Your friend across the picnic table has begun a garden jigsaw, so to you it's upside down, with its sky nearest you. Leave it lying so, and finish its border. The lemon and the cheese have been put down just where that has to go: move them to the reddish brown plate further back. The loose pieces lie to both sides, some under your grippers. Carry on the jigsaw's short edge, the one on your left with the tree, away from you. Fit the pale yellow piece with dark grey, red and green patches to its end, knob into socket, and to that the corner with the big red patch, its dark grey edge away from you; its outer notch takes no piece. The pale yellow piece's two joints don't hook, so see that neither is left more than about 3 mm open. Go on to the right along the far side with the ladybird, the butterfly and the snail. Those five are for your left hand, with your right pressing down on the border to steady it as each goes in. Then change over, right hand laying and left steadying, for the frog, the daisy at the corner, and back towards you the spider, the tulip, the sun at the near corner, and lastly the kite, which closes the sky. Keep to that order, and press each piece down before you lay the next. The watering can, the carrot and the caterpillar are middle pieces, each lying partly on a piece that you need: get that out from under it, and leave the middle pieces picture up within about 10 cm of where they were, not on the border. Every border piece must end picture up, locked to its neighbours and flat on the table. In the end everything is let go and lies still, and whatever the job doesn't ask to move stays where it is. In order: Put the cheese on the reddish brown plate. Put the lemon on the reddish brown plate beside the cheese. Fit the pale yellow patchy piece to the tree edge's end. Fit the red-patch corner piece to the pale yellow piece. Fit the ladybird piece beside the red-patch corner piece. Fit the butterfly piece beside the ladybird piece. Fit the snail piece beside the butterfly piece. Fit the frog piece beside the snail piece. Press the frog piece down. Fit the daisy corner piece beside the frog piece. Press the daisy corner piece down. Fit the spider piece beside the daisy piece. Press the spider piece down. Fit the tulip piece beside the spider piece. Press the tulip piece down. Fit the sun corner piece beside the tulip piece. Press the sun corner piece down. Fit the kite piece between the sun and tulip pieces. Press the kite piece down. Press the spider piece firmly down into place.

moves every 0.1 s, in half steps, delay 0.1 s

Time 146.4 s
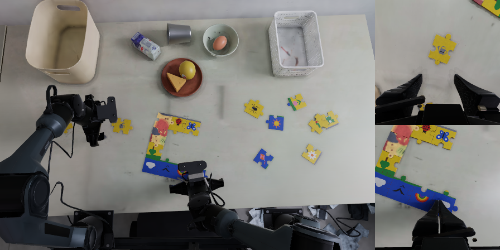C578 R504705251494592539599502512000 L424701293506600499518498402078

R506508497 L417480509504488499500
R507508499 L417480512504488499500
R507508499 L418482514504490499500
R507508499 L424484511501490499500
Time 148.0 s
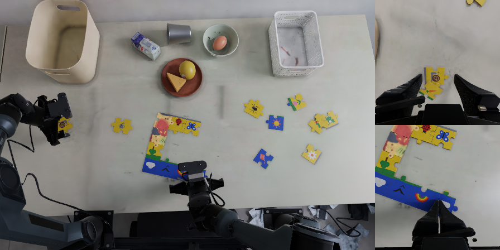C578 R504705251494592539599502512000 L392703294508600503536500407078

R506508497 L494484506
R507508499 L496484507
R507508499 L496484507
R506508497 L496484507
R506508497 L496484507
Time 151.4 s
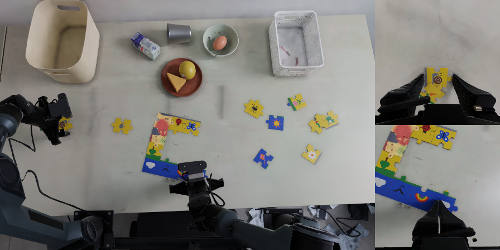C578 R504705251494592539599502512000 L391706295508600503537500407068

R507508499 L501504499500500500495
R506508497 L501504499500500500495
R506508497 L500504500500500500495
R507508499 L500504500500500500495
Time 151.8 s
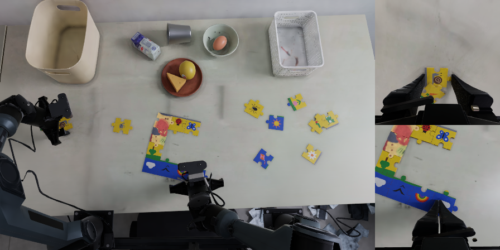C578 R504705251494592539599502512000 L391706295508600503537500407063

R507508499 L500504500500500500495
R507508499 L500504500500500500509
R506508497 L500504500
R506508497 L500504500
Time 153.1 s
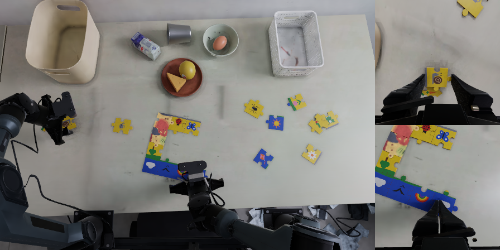C578 R504705251494592539599502512000 L397701294509600503536500407063

R507508499 L524480499
R507508499 L521482502
R506508497 L520480503
R506508497 L518480504
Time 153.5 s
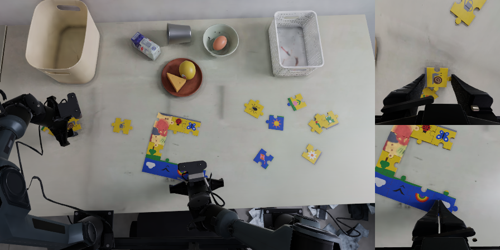C578 R504705251494592539599502512000 L402701293509600502536498407063

R507508499 L518482504
R507508499 L513482504
R507508499 L508482506
R506508497 L504480507
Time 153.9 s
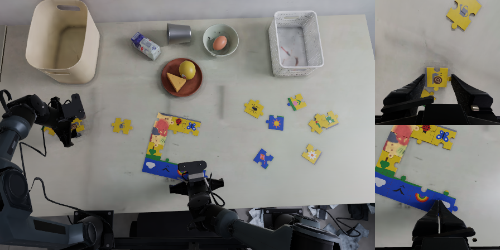C578 R504705251494592539599502512000 L404701292509600501536498407063

R506508497 L501480507
R507508499 L501482507
R507508499 L501482507
R506508497 L500484506
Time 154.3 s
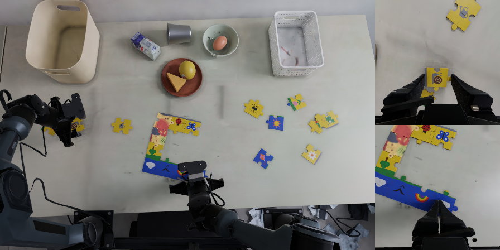C578 R504705251494592539599502512000 L404700293509600502537499407063

R506508497 L499490504
R507508499 L499494504
R507508499 L500496503
R507508499 L500498503
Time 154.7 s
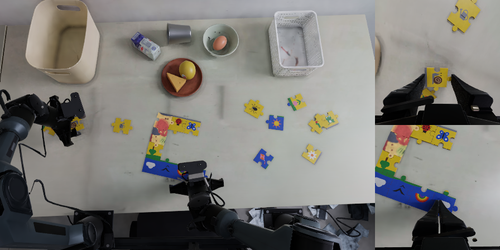C578 R504705251494592539599502512000 L404699293508600503537500407063

R506508497
R507508499
R507508499
R506508497
R506508497
R507508499 L525500500500508500500
R507508499 L552502499500514500500
R507508499 L575502496500516500500
R506508497 L585506492499514499500
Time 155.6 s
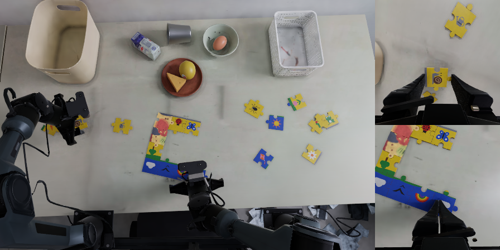C578 R504705251494592539599502512000 L409698294508600503532501405063

R507508499 L586506491499510499500
R507508499 L586506493499510499500
R506508497 L586504493499510499500
R506508497 L586504493500510497500
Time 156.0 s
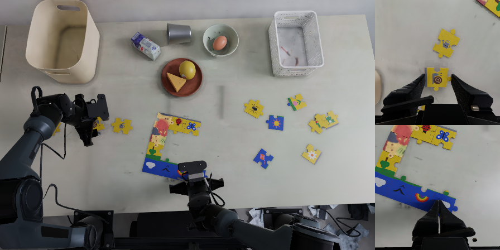C578 R504705251494592539599502512000 L424698293508600502524500403063

R507508499 L586504491501508499500
R507508499 L588504492500508500500
R507508499 L585504492499508499500
R506508497 L583504493499510499500
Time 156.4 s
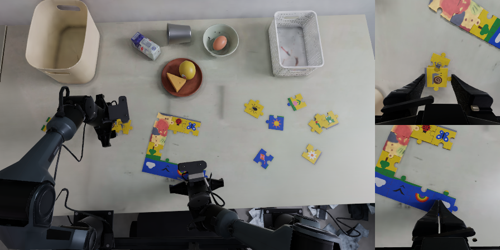C578 R504705251494592539599502512000 L438698292508600502517500401063

R506508497 L585504498499510499500
R506508497 L586506496499510499500
R507508499 L586506493499510499500
R507508499 L585506492497510500500
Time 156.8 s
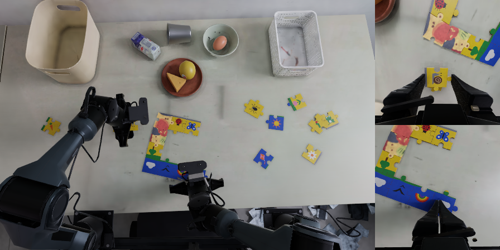C578 R504705251494592539599502512000 L453698293509600503510502401063

R507508499 L585508492497510500500
R506508497 L583508491497510500500
R506508497 L583508491496510501500
R507508499 L581508490494510500500
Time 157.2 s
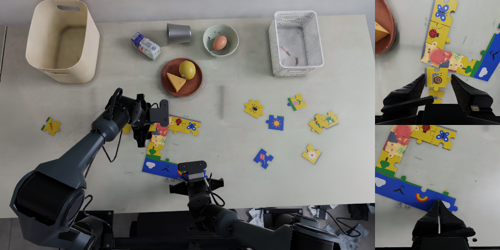C578 R504705251494592539599502512000 L468698292510599503503503400063

R507508499 L582508492496510501500
R507508499 L581508490496510501500
R506508497 L581508490496510501500
R506508497 L581508490496512501500
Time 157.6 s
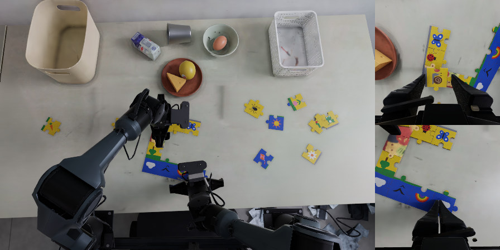C578 R504705251494592539599502512000 L483698292510599502496502400063

R507508499 L581508490496512501500
R507508499 L579508492497512503500
R506508497 L579510492497510503500
R506508497 L576512492497510503500
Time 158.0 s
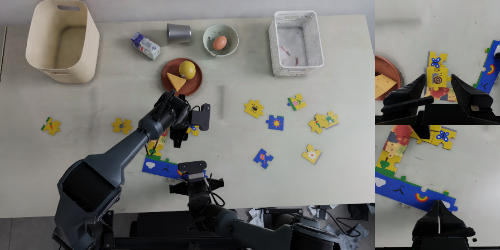C578 R504705251494592539599502512000 L497698291511599501489502401063

R507508499 L565514492497510503500
R507508499 L547514493497508503500
R506508497 L535516496497508503500
R506508497 L530518499499508504500
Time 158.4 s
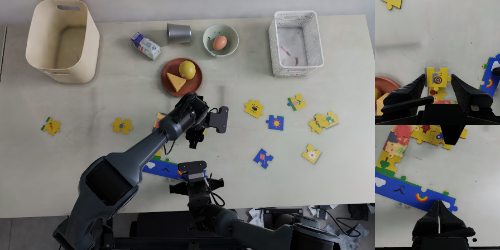C578 R504705251494592539599502512000 L509699291511599500483502401063

R507508499 L527518499499508504500
R507508499 L521516496499506504500
R507508499 L516514496499506504500
R506508497 L510512499499504504500
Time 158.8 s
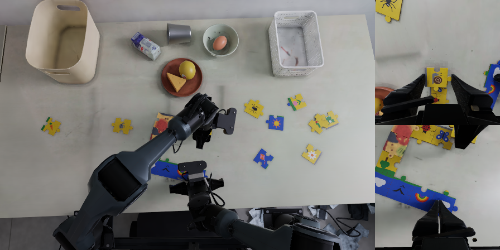C578 R504705251494592539599502512000 L514700290511599499479501402063

R506508497 L501514499
R507508499 L497518497
R507508499 L496518496
R506508497 L496520496
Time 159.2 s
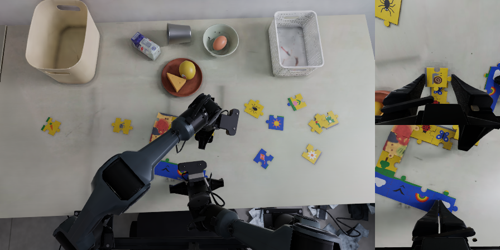C578 R504705251494592539599502512000 L516701290510599499478501402063

R506508497 L494520494
R507508499 L493520496
R507508499 L494520497
R507508499 L493520499
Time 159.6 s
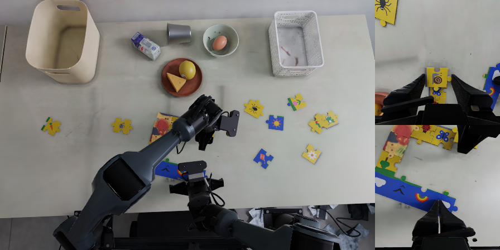C578 R504705251494592539599502512000 L516702289510600498478500402063

R506508497 L494518500
R506508497 L494516500
R507508499 L494514500
R507508499 L494514500
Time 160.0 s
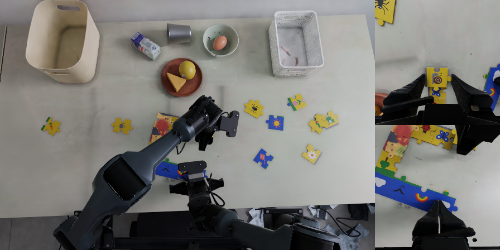C578 R504705251494592539599502512000 L516702289510600498478500402063

R506508497 L494514500
R506508497 L496512501
R507508499 L497508500
R507508499 L497504500
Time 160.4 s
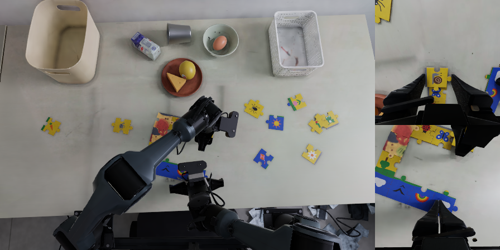C578 R504705251494592539599502512000 L516704289509600498478500402063

R507508499
R506508497
R506508497
R507508499
R507508499
R506508497 L501500499
R506508497 L501502499
R507508499 L501502496
R507508499 L503504494500502500500
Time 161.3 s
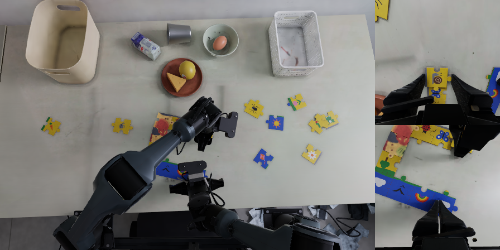C578 R504705251494592539599502512000 L515704289508600498478500402063

R506508497 L503502494
R506508497 L504502496
R507508499 L503502497
R507508499 L501502499
